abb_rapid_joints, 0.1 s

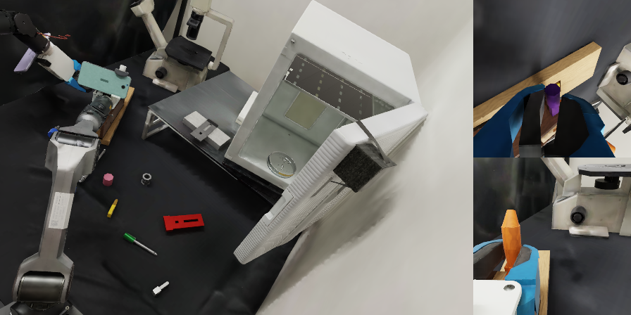R joints 40 140 -105 25 -23 115, 633 159 104, 89 43 -17, 44 -90 1, 21. L joints 9 113 -93 -25 44 54, 566 225 76, 63 -25 -74, 77 32 55, 15. Camera -174 -509 867, 74 13 -66, 47 -80 37
T_ROB_R: MoveAbsJ [40.0,140.1,-104.6,24.8,-23.1,115.3], vmax, fine, tool0;
T_ROB_R: g_MoveTo 21.3;
T_ROB_L: MoveAbsJ [9.3,113.4,-92.5,-25.1,44.4,54.3], vmax, fine, tool0;
T_ROB_L: g_MoveTo 14.6;

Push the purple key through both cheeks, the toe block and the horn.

T_ROB_R: MoveAbsJ [39.9,140.0,-104.9,23.8,-22.2,116.3], vmax, fine, tool0;
T_ROB_R: g_MoveTo 2.9;
T_ROB_L: MoveAbsJ [10.4,112.7,-91.5,-25.8,44.3,55.3], vmax, fine, tool0;
T_ROB_L: g_MoveTo 33.9;
